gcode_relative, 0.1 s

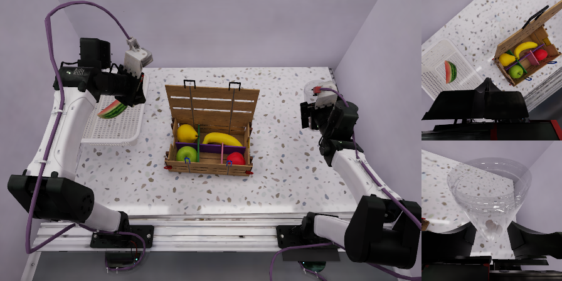R 387 -350 175, 94 -3 -33, 7 -95 30, 71. L 367 226 269, 56 -44 -70, -61 -79 0, 0. Camera -118 14 850, 50 0 -87, 0 -100 0

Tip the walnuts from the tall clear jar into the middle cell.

T1 G91 G1 X-4.9 Y10.2 Z4.3 A-1.8 B1.9 C3.3 S54.8
T2 G91 G1 X0.4 Y-0.2 Z-0.4
